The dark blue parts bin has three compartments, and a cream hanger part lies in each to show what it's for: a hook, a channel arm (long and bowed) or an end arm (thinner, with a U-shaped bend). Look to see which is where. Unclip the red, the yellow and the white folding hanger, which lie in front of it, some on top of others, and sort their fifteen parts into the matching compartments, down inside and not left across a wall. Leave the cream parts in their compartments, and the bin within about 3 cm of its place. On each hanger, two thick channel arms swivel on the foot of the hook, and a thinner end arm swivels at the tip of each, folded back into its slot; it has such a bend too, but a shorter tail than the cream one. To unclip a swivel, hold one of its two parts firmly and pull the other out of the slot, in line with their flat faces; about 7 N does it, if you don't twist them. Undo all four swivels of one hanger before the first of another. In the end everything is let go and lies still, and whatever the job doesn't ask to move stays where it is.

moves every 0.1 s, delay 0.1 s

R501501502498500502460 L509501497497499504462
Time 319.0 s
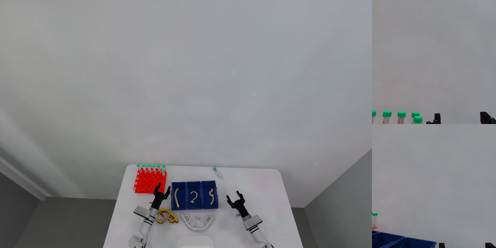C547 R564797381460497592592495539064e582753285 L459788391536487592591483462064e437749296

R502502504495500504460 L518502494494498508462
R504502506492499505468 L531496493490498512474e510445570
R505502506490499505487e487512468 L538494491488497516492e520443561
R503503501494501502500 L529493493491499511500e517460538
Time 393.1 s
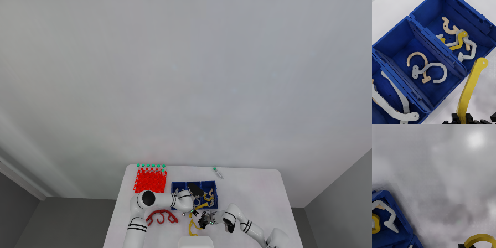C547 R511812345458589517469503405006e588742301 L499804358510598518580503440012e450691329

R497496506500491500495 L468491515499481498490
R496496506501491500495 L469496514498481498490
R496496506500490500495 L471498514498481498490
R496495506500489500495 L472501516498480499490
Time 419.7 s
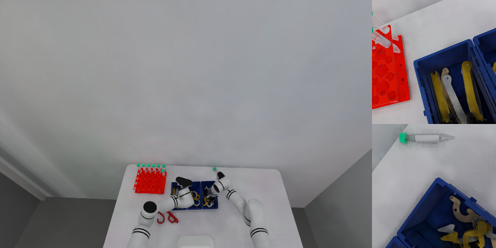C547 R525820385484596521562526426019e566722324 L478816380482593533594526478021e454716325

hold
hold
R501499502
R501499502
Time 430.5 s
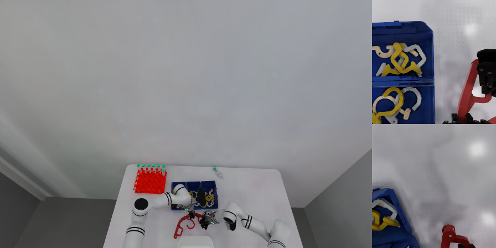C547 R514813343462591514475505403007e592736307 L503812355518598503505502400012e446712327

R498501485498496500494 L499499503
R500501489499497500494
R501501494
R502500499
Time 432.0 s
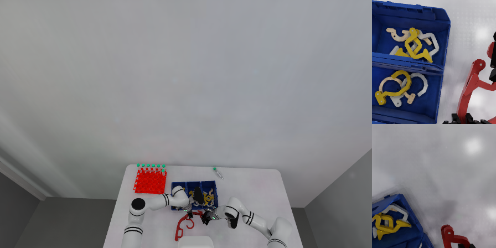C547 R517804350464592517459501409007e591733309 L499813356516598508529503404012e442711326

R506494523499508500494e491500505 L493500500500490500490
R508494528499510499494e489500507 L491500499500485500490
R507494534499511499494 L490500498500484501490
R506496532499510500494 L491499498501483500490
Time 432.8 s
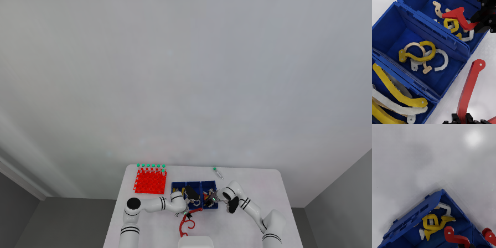C547 R523802372470593523439500421007e584729316 L493812355511598514567503426012e438710326

R503508522500504500494 L500500498500483500490
R502510521500504500494e484501505 L502500498500483500490
R500513517 L505500499500483500490
R498515515 L506500499500483500490
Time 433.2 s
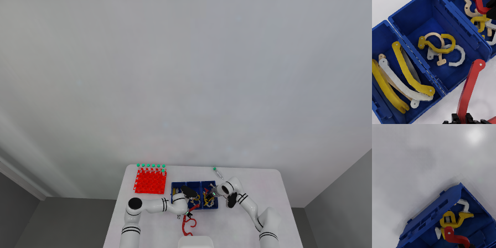C547 R525806382472593524434500424007e578728319 L493812355506598517586503450012e440710327

R497515511 L507500500500483500490
R496515509 L507501500500483500490
R496514506 L508501500500483500490
R497512505 L507501500500485501490
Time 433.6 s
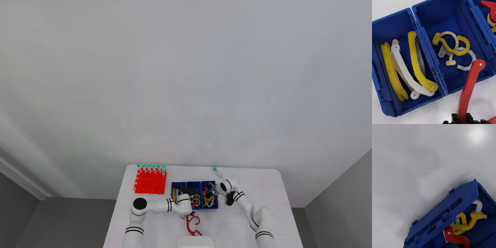C547 R525812386472593524434500425007e574728320 L495811356502598518596503472012e445711327

R497508503 L506501500500491501490
R497507502 L506501499500491500490
R497507501500499501494 L505501499500489500490
R498506501 L504501499500492500490
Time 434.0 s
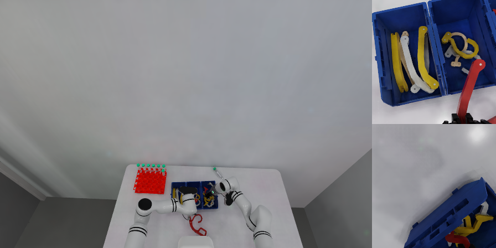C547 R525815387472593524435500424007e571728320 L497812356499598518599503489012e450712326

R499505501 L504501499500493500490
R498505501500499500494 L504500500500491500490
R498506501500498500514 L505500500500493500490
R498506502500499501513 L504501499499495500490
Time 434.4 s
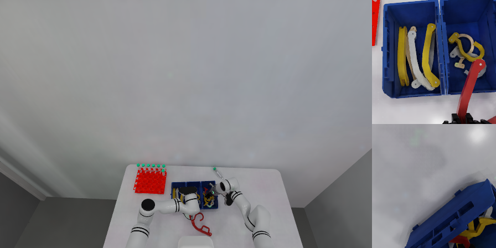C547 R525818388472593524436500423008e569728321 L498811357496598518600503502012e453712326

R498503501500500501511 L502501498
hold
hold
hold
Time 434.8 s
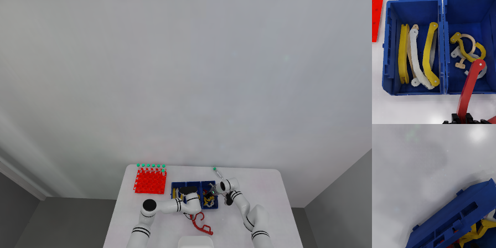C547 R525818388471593524436500423019e568728321 L498811356496598517600503505012e454712326

hold
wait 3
R503492494500497500500
R505484488501495500500
R510481484501493500500
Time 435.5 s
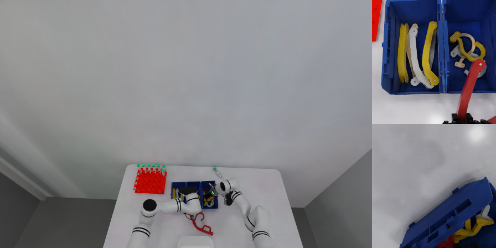C547 R524815386469592523439500421019e572729319 L499812356496598517600503505012e454712326

R511481480501492501500
R507482478501492501500
R504484477501491501500
R499487477501491502500
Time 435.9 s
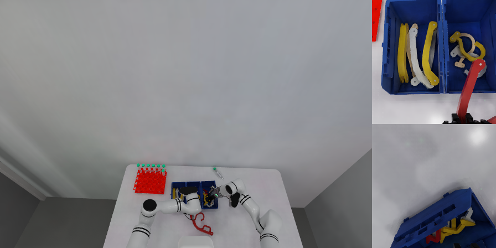C547 R525808378465591521448500414019e582730316 L499812356496598517600503505012e454712326

R498489478501491501500
R496493478501491501500
R494495479501490501500
R494498480501491501500
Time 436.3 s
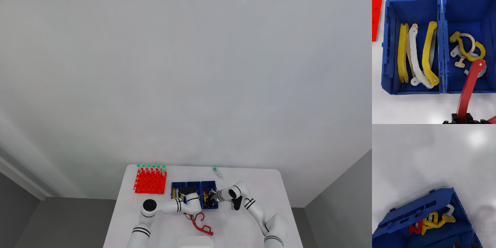C547 R523804370460590518460500408019e587732313 L499812356496598517600503505012e454712326

R494499481501491502500
R495501483501491502500
R495503484501491501500
R494504487502491501507e500508493
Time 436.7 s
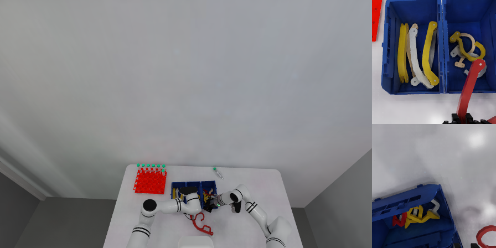C547 R520804362456589514473501404019e590733310 L499812356496598517600503505012e454712326

R495504489501492501507e499508494
R497504492500495501505
R497503494500495501500
R498504494501495501500
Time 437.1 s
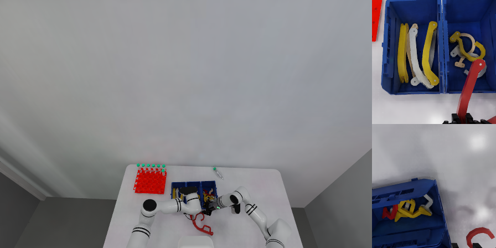C547 R518805358453588510484503401025e589735309 L499812356496598517600503505012e454712326

R498503495500496501500
R498504495500495501500
R498503496501495501500
R497503496501495501500
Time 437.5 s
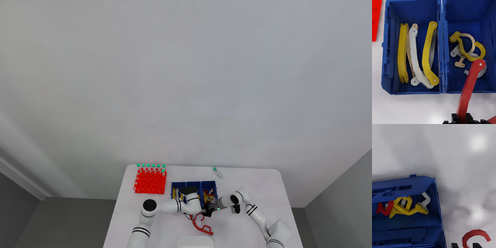C547 R517806357451587508491504400025e589736308 L499812356496598517600503505012e454712326

R498504495500496501500
R499503497
R500502498
hold
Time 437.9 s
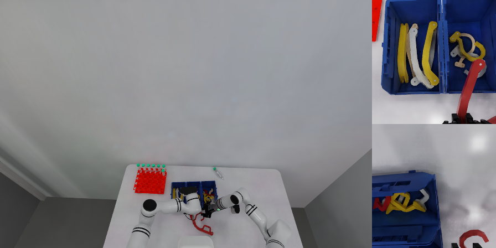C547 R516807356450587506494504400025e589736308 L499812356496598517600503505012e454712326

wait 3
R497505500
R494510501
R493512501499499499500
R493512501
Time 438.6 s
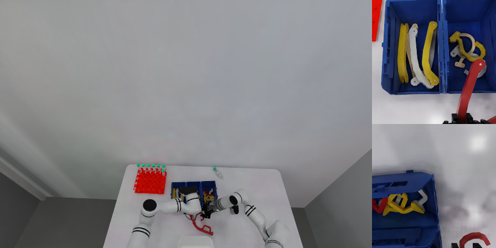C547 R515809355450587506495503400025e588737308 L499812356496598517600503505012e454712326

R495507501
R497505501500500500493
R497504502501500500493
R498503501501500500476
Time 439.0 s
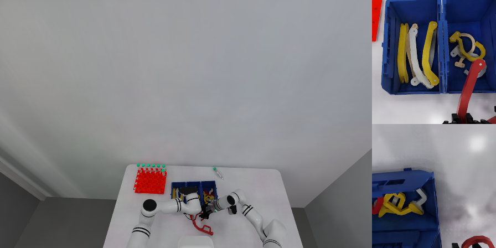C547 R513813356451587505495503400020e585738308 L499812356496598517600503505012e454712326

R499501500500500500480
R500501500500500500491
R500500500500500500491
R500500501500500500491
L501499502502503503490
L501498503504505506490
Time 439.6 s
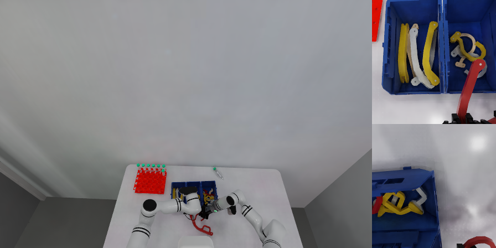C547 R512813356450587505495503400010e585738308 L499812356495598517600504504012e455712326

L500498504503507504490
L499499506501508501490
L498499508500507500490
L496499509500505501490
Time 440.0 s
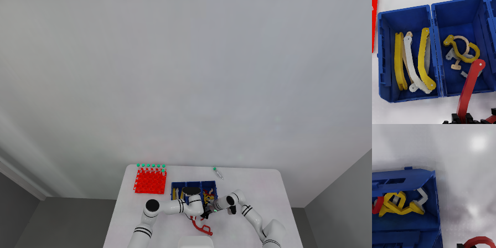C547 R512813356450587506495504400010e585738308 L499811357493598520600508494012e457712326

L494499510501503501490
L493499511501502501490
R500500498 L494499510
R500500497 L493499509
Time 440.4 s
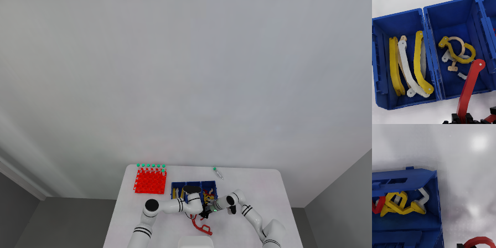C547 R512813356451587506495504400010e585738308 L499811359495598519599508489012e456712326

R500500498 L495499506
L497499503
R500500502 L497500502
R500500502 L497500502
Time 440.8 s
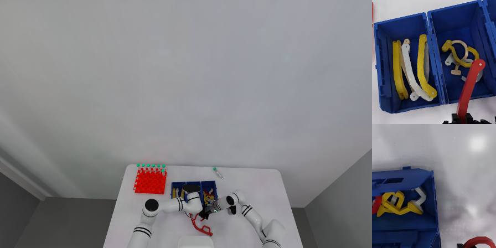C547 R512813356451587505495503400010e585738308 L498811360494598520599508489012e456711326

L498500501
hold
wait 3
R501500500500499499491 L495491500501497499490
L491482501501493499490
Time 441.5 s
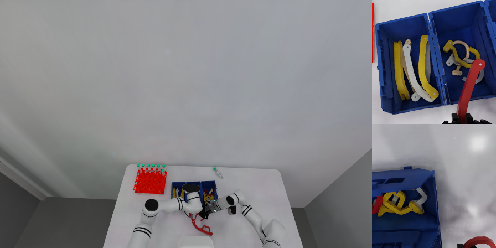C547 R512813356451587505495503400010e585738309 L497810360494598521599508491012e455711326

R500499500500497499491 L484481507501491499490
R500500499499495499491 L481484510501489498490
R500499500499495499491 L479491512500488498490
R500498500499496499491 L479497514500488499490
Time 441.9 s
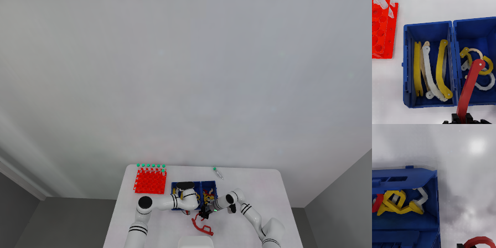C547 R513813356452588502500503400010e584737310 L490804363493598521600506506012e449708327

R500498500500496499491 L480503514500488499490
R500499500500495498491 L482507513500488498490
R500499500499495498491 L487510512500487498490
R499498500499495499491 L490512511500487498490
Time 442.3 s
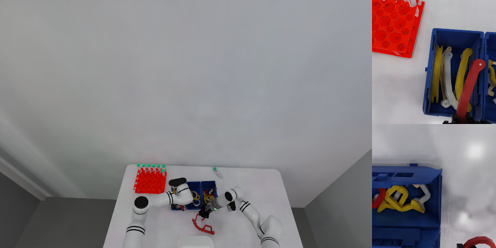C547 R513813356454589499507502400010e582735313 L482806369490598520597505524012e447709327

R499498499499495499491 L495514508500488498490
R499499499499495499491 L496515506499488498490
R499499499500495499491 L498514505499489497490
R499498499500496499491 L499512504499490498490
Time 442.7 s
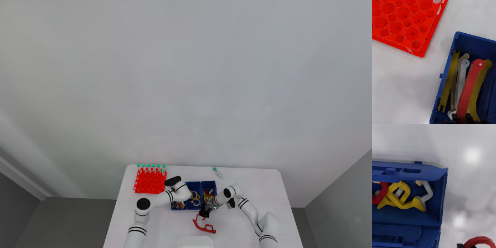C547 R513813356455589495513501401010e580733315 L479811373489598518592503540012e449712326

R499499499499497499491 L501508502500493499490
R499499499499497499491 L503506502500494498490
R498499499500497499491 L502506503500494498490
R498499499500497499491 L501505502500494499490
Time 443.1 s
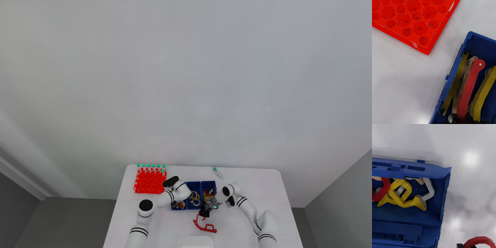C547 R513813356456590493517501401010e578732317 L477814374489598516587502550012e451714326

R499499499499497499491 L503505500500495499490
R500499499499497500491 L503505501500495498490
L502505502500495499514
R499499499500498500491 L502505502500495499509
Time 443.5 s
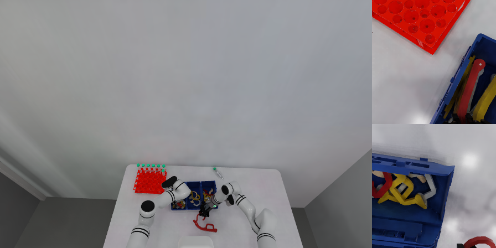C547 R513813355457590491520500402009e577731317 L477816375488598515583501556013e453715325

L504503500500497499507
L504502500
L504501500
L504500500
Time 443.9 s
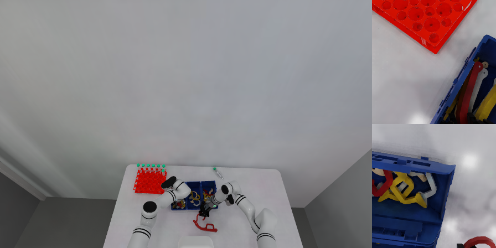C547 R513813355457590491521500402010e576731318 L477817375488598515581501559021e455716325

L504500499
L503500499
L502500500
hold
